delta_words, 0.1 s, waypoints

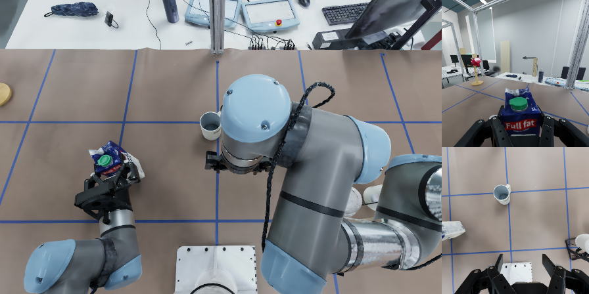R 42 512 128, 1 100 0, 100 -1 -5, 87. L -320 585 172, -38 26 89, 92 0 40, 72. Camera 795, 1 94 35, 100 -1 0

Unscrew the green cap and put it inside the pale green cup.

R left 29 down 7 away 7 tipleft 1 open 1 L right 0 tipaway 0 close 1
